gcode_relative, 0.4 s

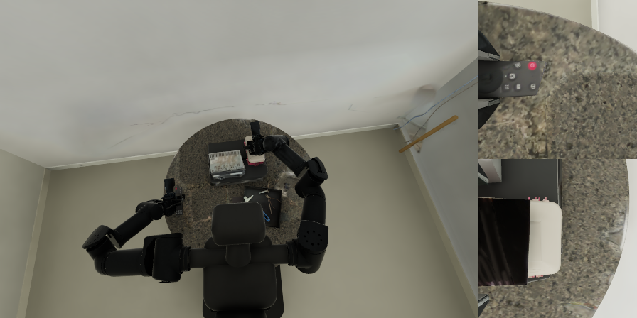R 575 -115 143, 36 3 -93, 9 -100 1, 100. L 324 343 55, 40 1 -92, 4 -100 0, 40. Camera 14 -14 1385, 37 0 -93, -5 -100 -2

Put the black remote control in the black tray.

T1 G91 G1 X-28.8 Y-10.3 Z33.0 A0.8 B-0.1 C-0.9 S99.4
T2 G91 G1 X-0.9 Y-14.0 Z58.3 A0.0 B-0.3 C-0.6 S28.3
